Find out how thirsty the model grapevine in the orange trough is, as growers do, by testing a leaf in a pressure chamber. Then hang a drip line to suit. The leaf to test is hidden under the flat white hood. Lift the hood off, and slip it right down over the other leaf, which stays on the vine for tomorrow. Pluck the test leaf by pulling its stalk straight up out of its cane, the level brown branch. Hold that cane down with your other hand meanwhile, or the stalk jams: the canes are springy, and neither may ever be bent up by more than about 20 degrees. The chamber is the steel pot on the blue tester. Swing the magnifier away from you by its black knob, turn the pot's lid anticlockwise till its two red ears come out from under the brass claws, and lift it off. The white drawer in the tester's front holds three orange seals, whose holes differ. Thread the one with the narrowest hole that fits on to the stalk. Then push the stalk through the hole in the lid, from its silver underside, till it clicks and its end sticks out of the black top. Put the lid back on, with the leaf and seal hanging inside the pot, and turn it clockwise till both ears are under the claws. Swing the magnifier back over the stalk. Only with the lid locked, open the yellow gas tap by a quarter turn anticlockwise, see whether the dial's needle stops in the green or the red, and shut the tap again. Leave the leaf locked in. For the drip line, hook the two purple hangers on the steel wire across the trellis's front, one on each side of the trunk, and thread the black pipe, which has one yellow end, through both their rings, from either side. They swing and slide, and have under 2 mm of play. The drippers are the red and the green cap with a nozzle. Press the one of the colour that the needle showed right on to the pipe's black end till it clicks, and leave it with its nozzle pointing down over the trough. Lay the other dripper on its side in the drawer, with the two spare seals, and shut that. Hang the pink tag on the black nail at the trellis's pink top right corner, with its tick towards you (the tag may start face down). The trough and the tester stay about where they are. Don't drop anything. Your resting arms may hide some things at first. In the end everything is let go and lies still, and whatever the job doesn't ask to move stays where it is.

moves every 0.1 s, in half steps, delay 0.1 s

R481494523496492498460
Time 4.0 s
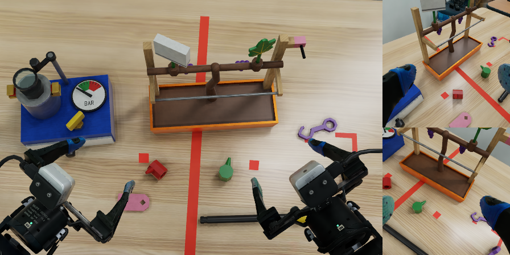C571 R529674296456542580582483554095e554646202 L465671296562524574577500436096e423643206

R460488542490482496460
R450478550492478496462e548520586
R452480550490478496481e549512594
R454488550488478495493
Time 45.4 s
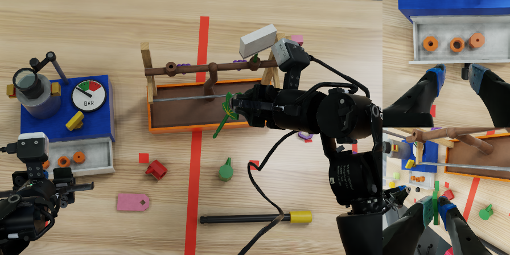C571 R511676320433566535573566517004e556653249 L432713300496585552599498510028e408641235

L465506520486498501500
L475502515492498502500
L485506513
L490512506496500500500
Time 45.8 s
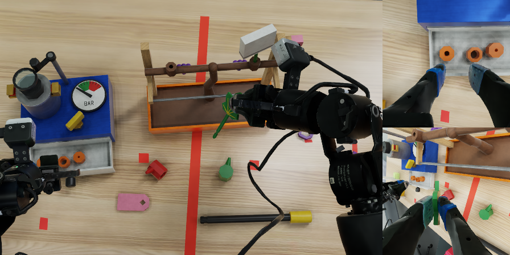C571 R511676320433566535573566517004e556653249 L426715304496589546599499511028e407641239

L490512508
L494512510
L494512508498500498500
L494512508
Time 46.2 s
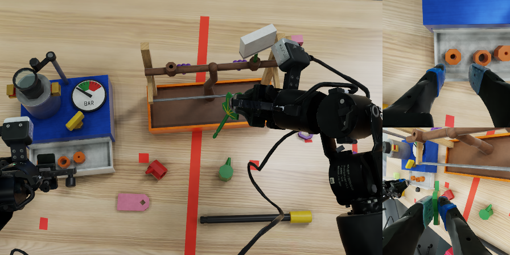C571 R511676320433566535573566517004e556653249 L424717304496590544599499511028e408642240

L494508508e510512504
L498504506
L498498504
L496498500
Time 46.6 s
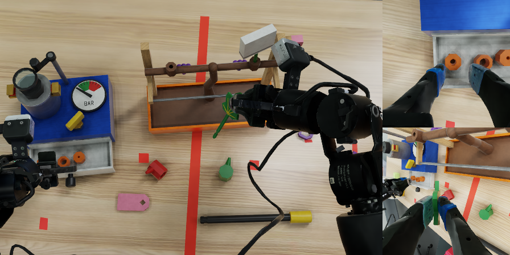C571 R511676320433566535573566517004e556653249 L424719306497590544599499510028e410643240

hold
hold
L498506504
L496512506
L496512506
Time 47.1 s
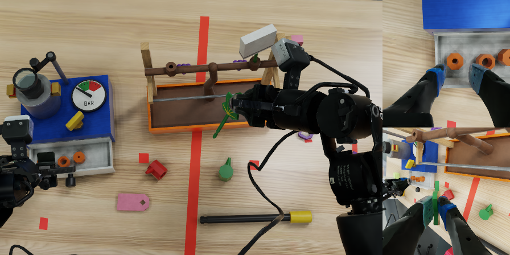C571 R511676320433566535573566517004e556653249 L423720305496590543599499511028e410644240

L498508510500498502500
L500510510
L502506506
L502512500
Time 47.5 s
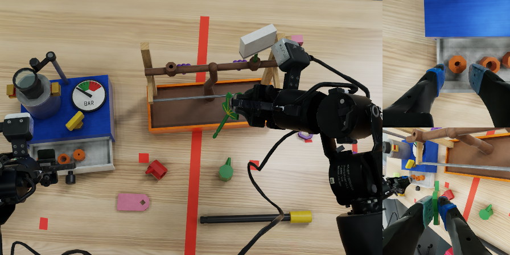C571 R511676320433566535573566517004e556653249 L423721308495590544599500512028e411645242

L504514502
L504514498496500498472
L504512492496500498472
L503512486494500498487
